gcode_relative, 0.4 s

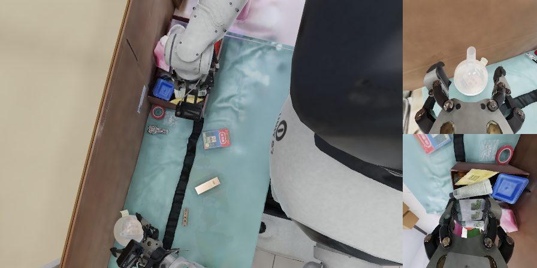R 333 -167 151, 0 1 -100, 100 5 0, 66. L 415 288 114, 90 -32 -31, -33 -94 1, 102. Camera 233 123 1148, 4 -15 -99, -97 -24 0

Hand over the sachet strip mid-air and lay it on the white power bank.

T1 G91 G1 X-3.9 Y5.2 Z20.1 A-0.2 B0.1 C0.0 S59.1
T2 G91 G1 X-38.7 Y13.6 Z19.1 A0.0 B0.0 C0.0 S101.9
